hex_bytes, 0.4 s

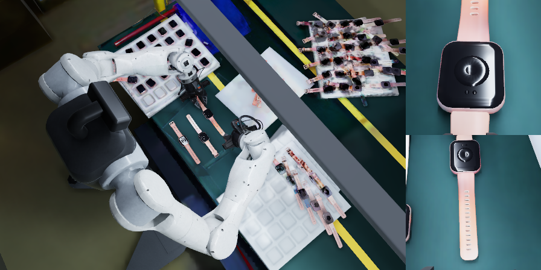R 105 1152 376, -30 82 48, 84 0 54, 41. L -16 1262 546, 33 83 -46, -81 0 -58, 17. Camera 1278, -1 95 31, 100 1 0

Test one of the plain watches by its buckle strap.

8008008008008008007E07E87FB824800800800FFF
